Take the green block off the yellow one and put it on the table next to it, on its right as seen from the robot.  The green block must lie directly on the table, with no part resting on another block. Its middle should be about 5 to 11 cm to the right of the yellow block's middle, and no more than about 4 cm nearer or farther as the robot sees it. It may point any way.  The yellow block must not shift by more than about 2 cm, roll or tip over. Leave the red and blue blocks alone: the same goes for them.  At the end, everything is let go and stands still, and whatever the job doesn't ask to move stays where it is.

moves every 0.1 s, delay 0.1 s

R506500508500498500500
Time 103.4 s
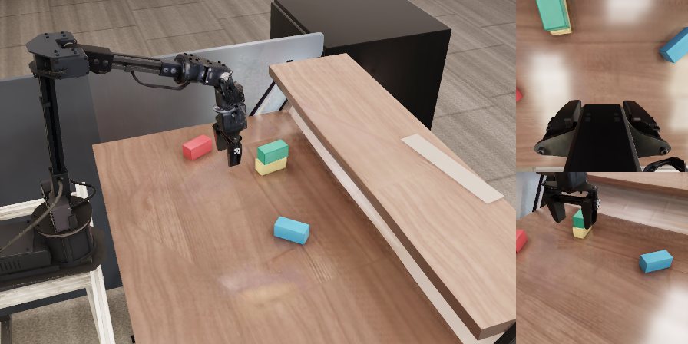C537 R484659475505600496462506593051

R514499515501497500500
R520500524501496501500
R522502528500496502500
R514502518499497502500
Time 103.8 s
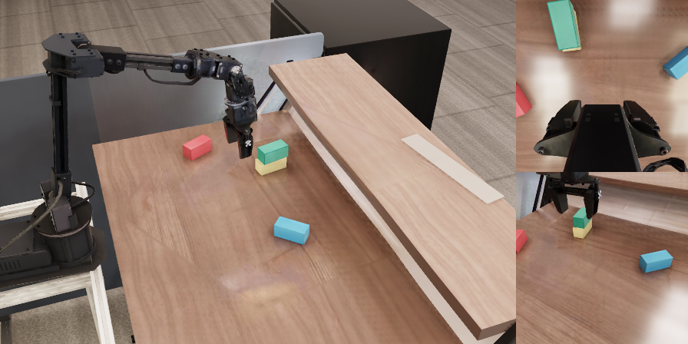C537 R491658481506600498460504592051

R513503517500497502500
R519502523500497502500
R514504517
R513507518500497502500
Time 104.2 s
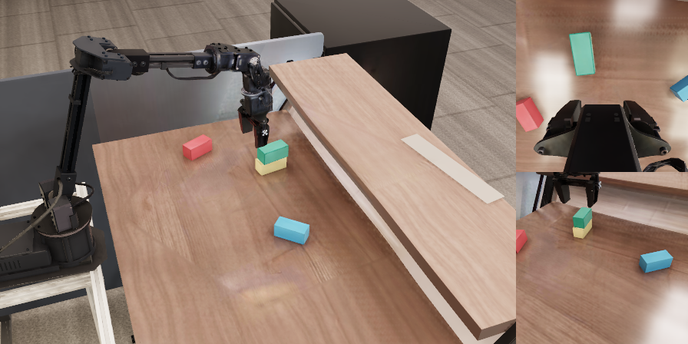C537 R497659490505600499457503590051

R516505519500497501500
R513506516
R510509513500497502500
R509509511500497502500
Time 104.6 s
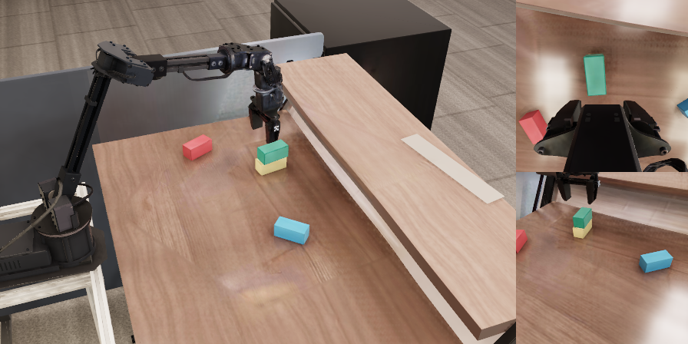C537 R502661496504600500453502588051

R509508509
R507507507499498501500
R503504504
R502505502
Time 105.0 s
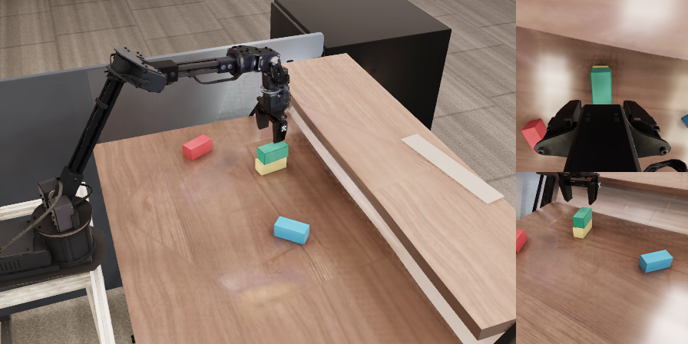C537 R505663500503600500451502587051

R502506501500498502500
R502507502
R503507501500498501500
R502506500
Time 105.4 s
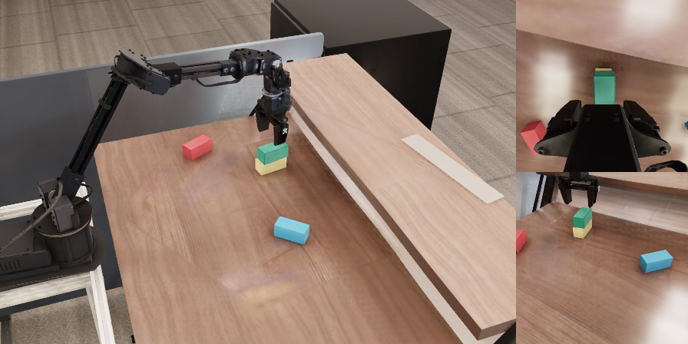C537 R506666501502600500449501586051

R502505499500498501500
R502503499
R502502498
R502501498
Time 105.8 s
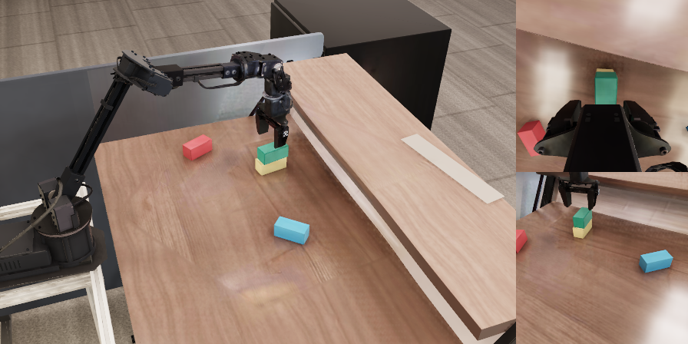C537 R505667501500600500447500585051

R502500499
R502500498
R502499498
R502500498
R502500498
R502500498
R502500499
R503510499
R503520498
R503523497
R500521497
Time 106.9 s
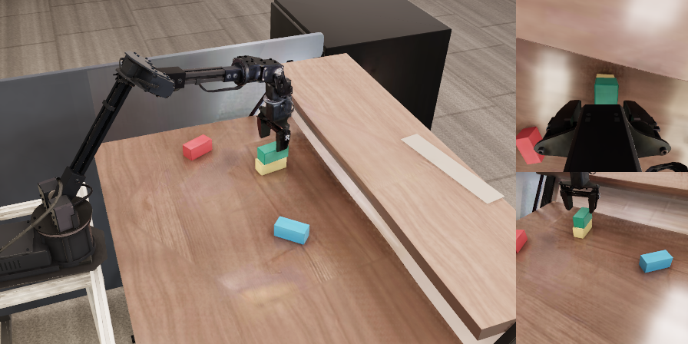C537 R507671502501600501446500584051

R500514497
R500509498
R500505498499500500465
R501503498499500500465
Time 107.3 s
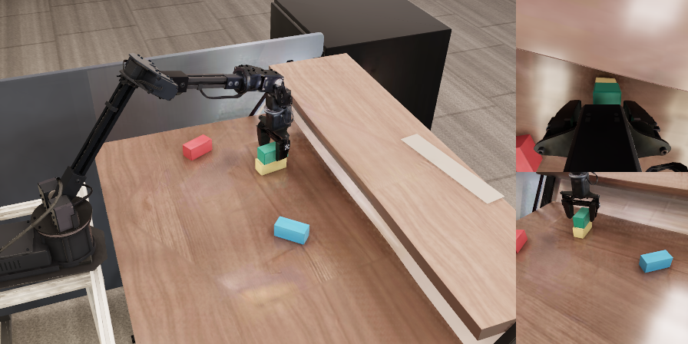C537 R506676502501600501446500584045

R501502498500500500478
R501501498500500500488
R501502498500501500488
R501502498500501500488
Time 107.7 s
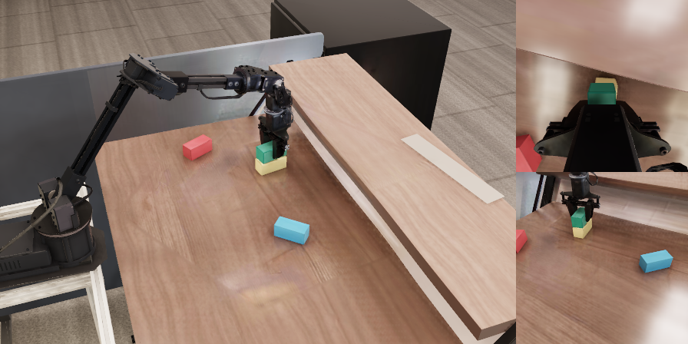C537 R506676502501600501446500584029

R501485498
R501468498
R501473498
R502485499
R501493498
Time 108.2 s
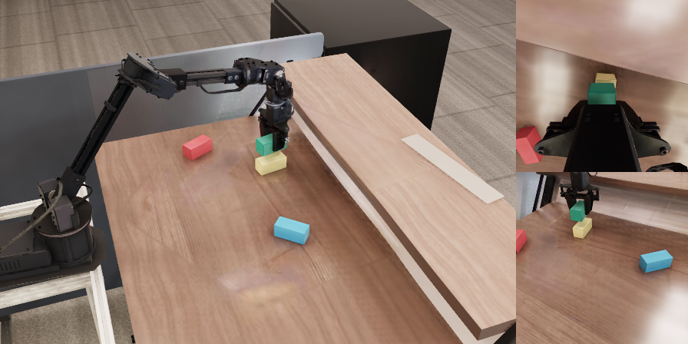C537 R506671502500600500446500584029

R501496498
R501495498
R501496499
R501496499
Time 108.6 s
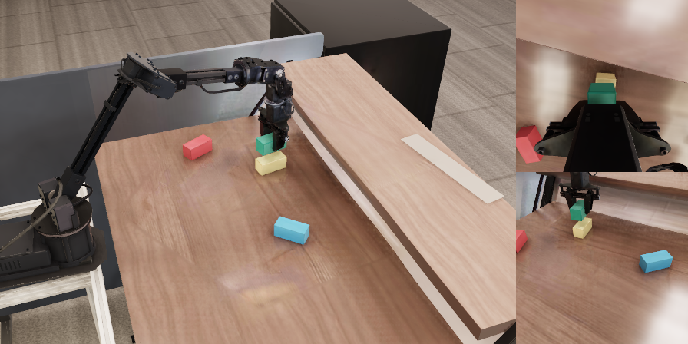C537 R506671502500600500446500584029

R501496499
R501496499
R501496499
R501496499
R500497499
R500497499
R501498499
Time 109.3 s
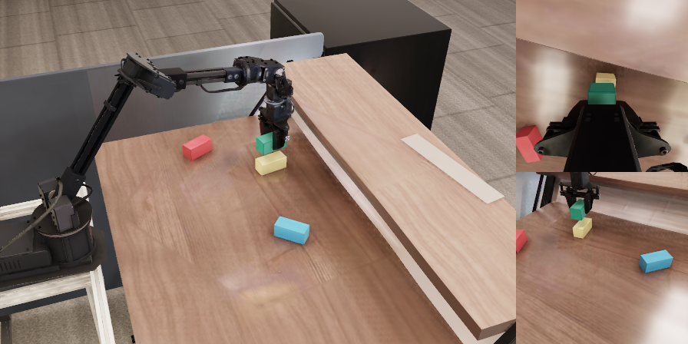C537 R506670502500600500446500584029

R501498499
R500499499
R500499499
R500498499
R500498499
R501498499
R501498499
R500499499
R500499499
R504498489
R507497479
R510498469
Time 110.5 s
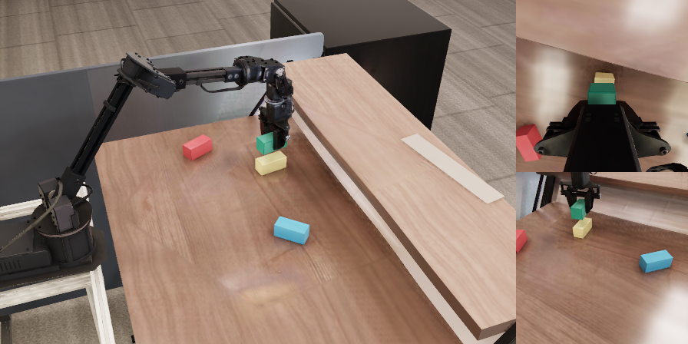C537 R507670500500600500445500584029

R513499463
R513506465
R512511466
R507522476
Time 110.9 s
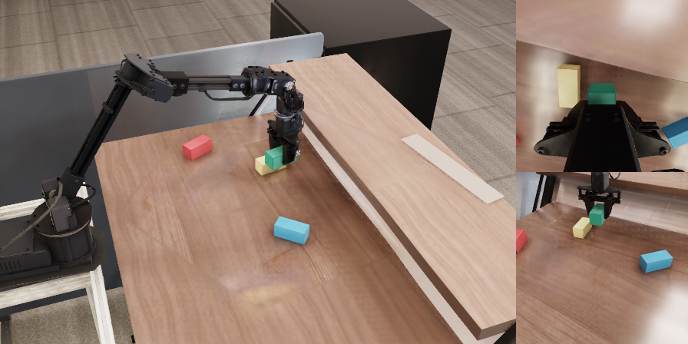C537 R511671488500600500445500584029

R505529485
R502528493
R499526496
R499521497
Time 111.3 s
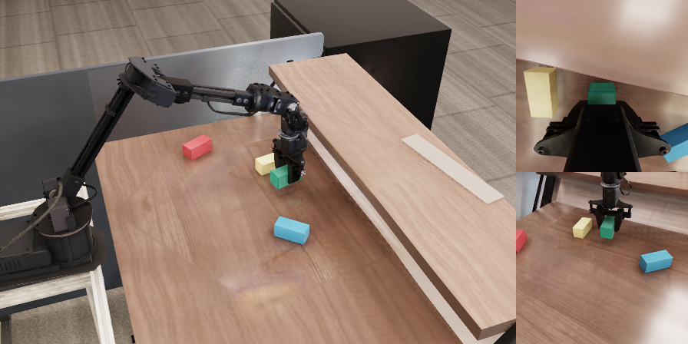C537 R513678483502600501446501584029

R499515498
R499510498
R499508498
R500506499500500501523
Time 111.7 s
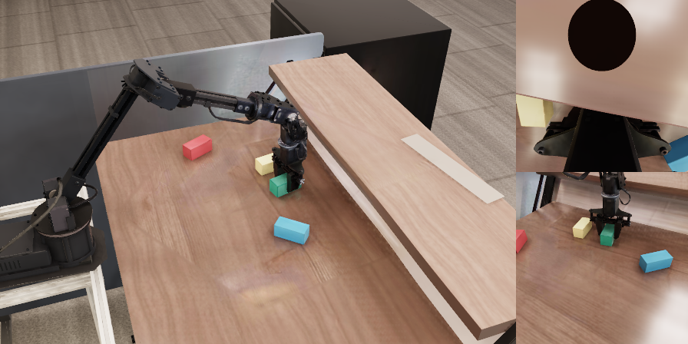C537 R513682483502600500446500584029

R500505499500500501523
R500505498499500501516
R500504498
R500504498
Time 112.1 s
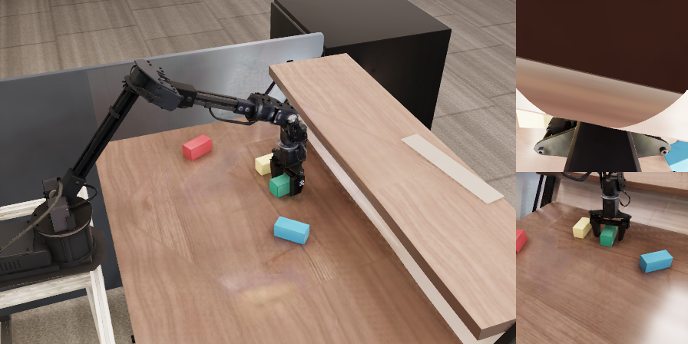C537 R513683483501600500446500584050

R500503498
R500503498
R500491498
R500479498
R501467499
R502458499
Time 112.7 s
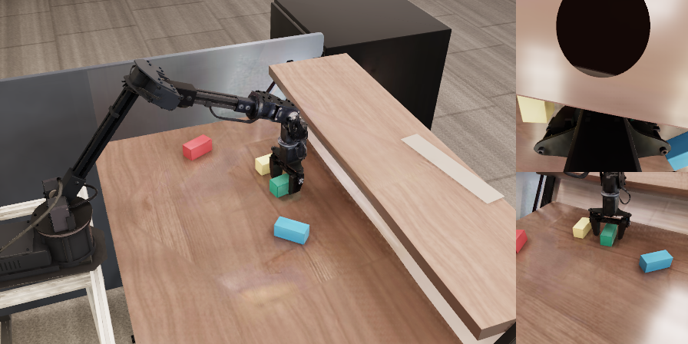C537 R512680482498600499446500584050

R502460499
R502467499
R502482499
R501494499
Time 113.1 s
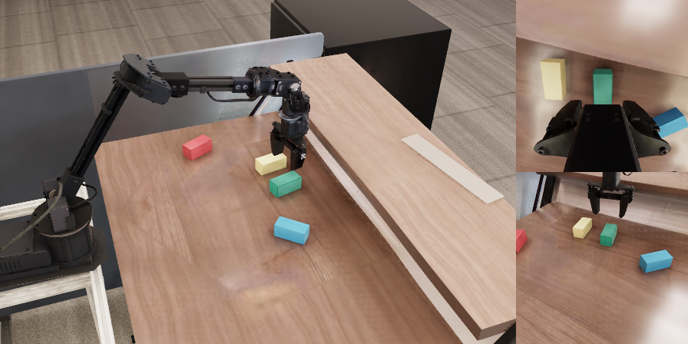C537 R513667483499600500446500584050

R500498498
R500499498
R500499498
R500499498
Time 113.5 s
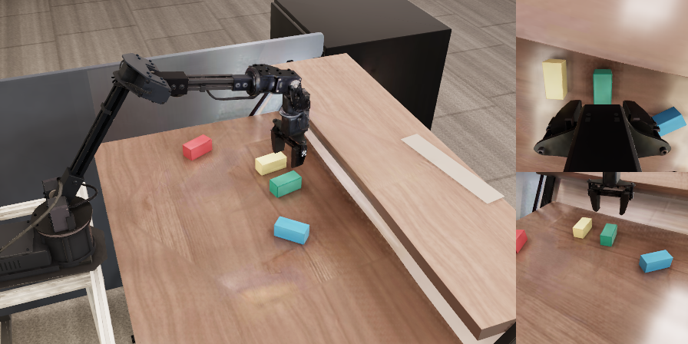C537 R513666483500600500446500584050

R500499498
R500499498
R500499498
R500499498
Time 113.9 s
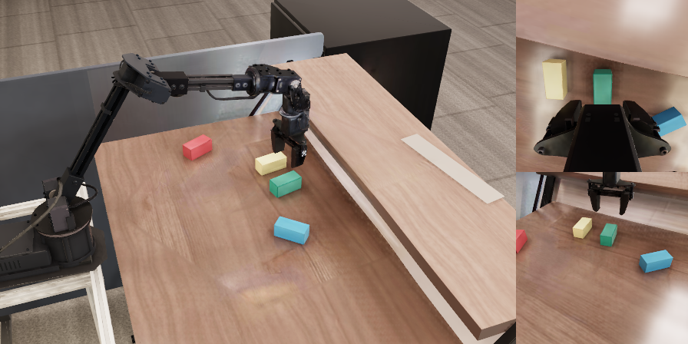C537 R513666483500600500446500584050

R500499498
R500499498
R500499498
R500499498
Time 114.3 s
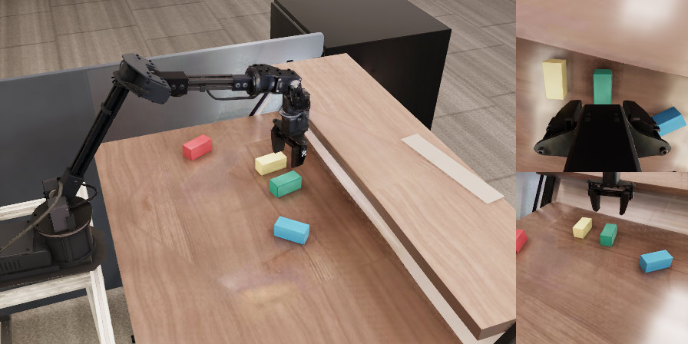C537 R513666483500600500446500584050

R500499498
R500499498
R500499498
R500499498
R500499498
R500499498
R500499498
R500499498
R500499498
done
